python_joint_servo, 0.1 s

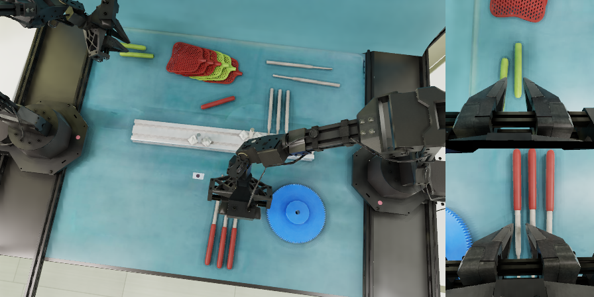R joints 6 23 18 45 54 -113, -150 -63 35, -56 3 -82, 2 100 2, 18. L joints 81 4 46 -56 43 123, 291 302 55, 10 -58 -81, -99 -5 -9, 20. Camera -239 -27 897, 29 2 -96, 11 -99 1
right.servo_j([0.102, 0.407, 0.314, 0.779, 0.936, -1.975])
right.gripper.move(0.018)
left.servo_j([1.415, 0.061, 0.798, -0.979, 0.752, 2.149])
left.gripper.move(0.020)

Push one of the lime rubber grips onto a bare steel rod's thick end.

right.servo_j([0.107, 0.303, 0.341, 0.761, 0.934, -1.847])
left.gripper.move(0.019)
